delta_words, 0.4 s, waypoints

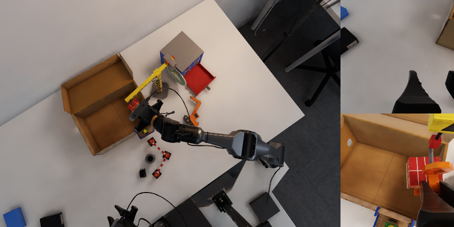R -119 873 157, -54 72 44, 63 0 78, 12. L -212 880 -239, -67 62 41, 53 2 85, 40. Camera 1088, 0 99 16, 100 0 0

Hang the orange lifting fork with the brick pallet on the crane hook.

R left 2 down 7 near 1 tipnear 1 close 12 L right 0 tipaway 0 open 1
